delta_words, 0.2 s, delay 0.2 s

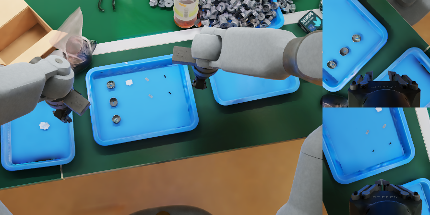R 110 1164 424, -3 100 8, 15 -7 99, 5. L -259 1164 322, -1 100 -2, -58 -2 -82, 39. Camera 1250, 0 96 28, 100 0 0

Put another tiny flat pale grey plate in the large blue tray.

R left 99 down 19 near 55 tipaway 1 tipleft 2 close 5 L left 84 down 11 near 2 cw 6 open 1
